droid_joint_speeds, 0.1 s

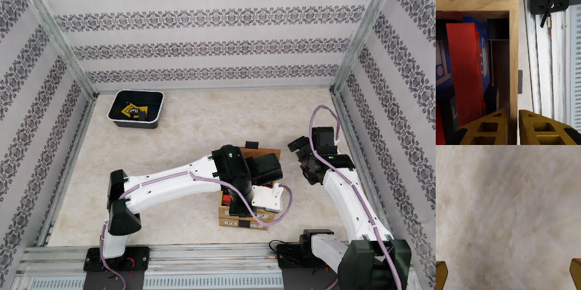R joints 0 60 43 -39 0 60, 278 -306 133, 57 -1 -82, -72 -50 -49, 90. L joints -76 115 117 -82 6 21, 91 -104 185, -5 -20 -98, -99 12 3, 5. Camera -167 -41 893, 56 2 -83, -1 -100 -3

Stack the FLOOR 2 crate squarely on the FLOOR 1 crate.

[0.00, 0.00, 0.00, 0.00, 0.00, 0.00, 0.03, 0.00, 0.01, 0.02, 0.00, 0.00, 0.00, 1.00]
